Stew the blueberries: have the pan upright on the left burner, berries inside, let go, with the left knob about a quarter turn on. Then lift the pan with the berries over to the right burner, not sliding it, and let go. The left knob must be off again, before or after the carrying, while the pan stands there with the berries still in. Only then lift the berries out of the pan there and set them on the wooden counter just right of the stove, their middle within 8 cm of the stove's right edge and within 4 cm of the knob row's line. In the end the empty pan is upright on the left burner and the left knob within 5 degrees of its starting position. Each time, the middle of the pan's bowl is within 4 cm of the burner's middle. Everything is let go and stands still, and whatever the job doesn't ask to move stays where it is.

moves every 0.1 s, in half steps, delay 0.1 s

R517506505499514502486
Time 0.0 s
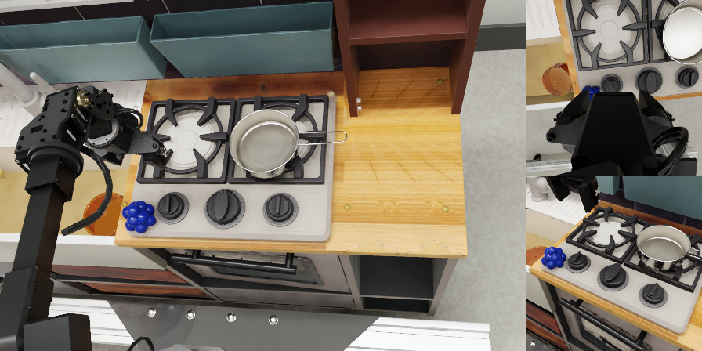C563 R431643324506599511402503521054

R534510513500528504486
R557512519499544506492
R574514522499552506500
R592522525497564507500
R602526527497574507500
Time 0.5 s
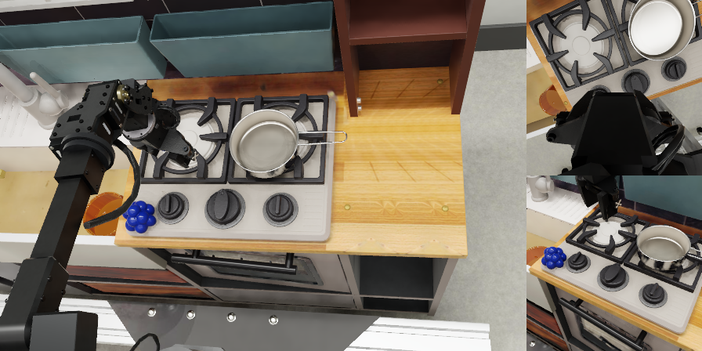C563 R446646326507600507417501556040

R609528526494578508500
R610528523491578509500
R608530524493576510500
R604532522494574508500
R590530520494564508500
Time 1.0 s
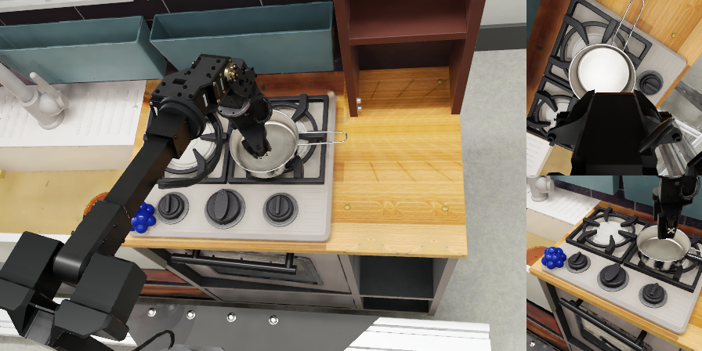C563 R472653331503600501472500596040

R575530518497554507500
R554528517499540506500
R537526514500530504500
R517516510501516503500
R506506507
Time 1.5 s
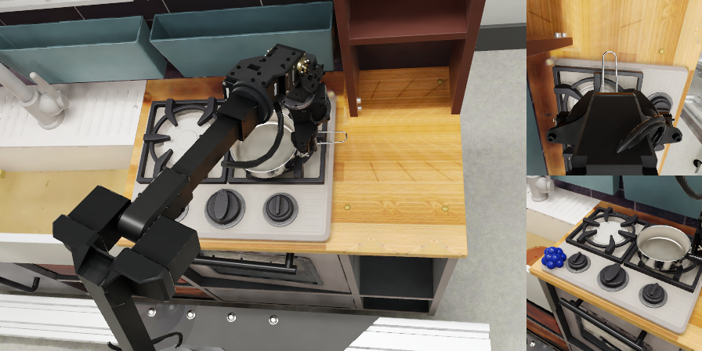C563 R484659333500600498505502600040

R497498507
R497498507
R497498507
R497498507
R498498505
R498500504
hold
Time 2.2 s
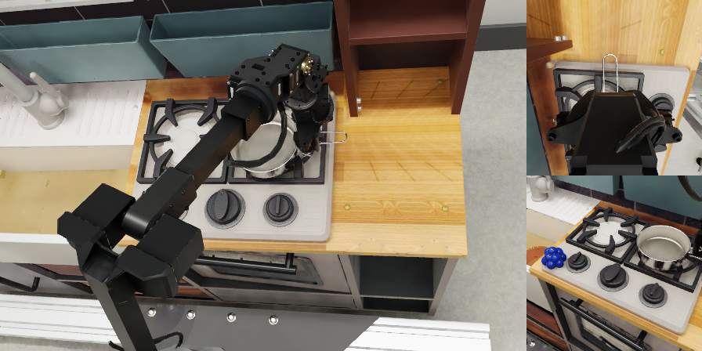C563 R484659334499600499505502600040

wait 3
R493518501497498501500
R484540502
R488546501
R490544498
R495526498
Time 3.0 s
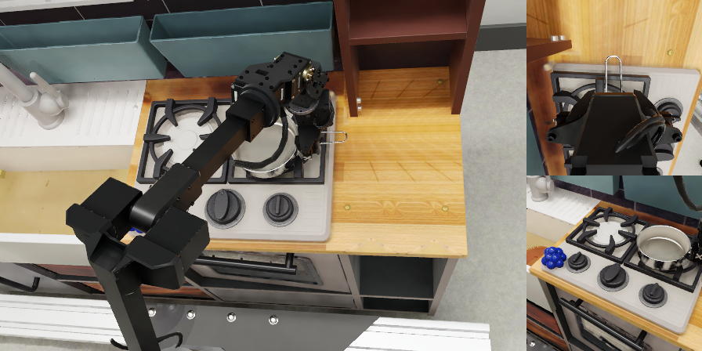C563 R484665335499600499506501600040

R495510496
R496502498
R496502498
hold
R496502498
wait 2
